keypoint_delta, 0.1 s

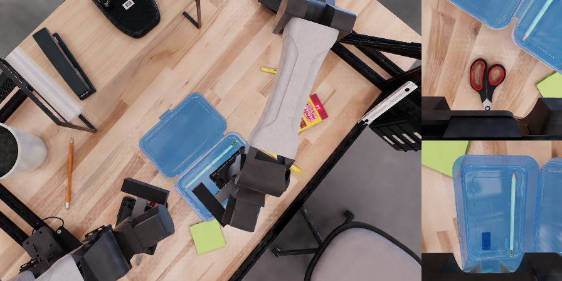R 87 653 -14, -13 99 -8, -66 -3 75, 30. L -160 662 -184, 5 100 5, 95 -3 -31, 49. Camera 723, 1 100 6, 100 -1 0

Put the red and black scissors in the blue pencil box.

R519454525483496488497500487 L500511504490502497498498496
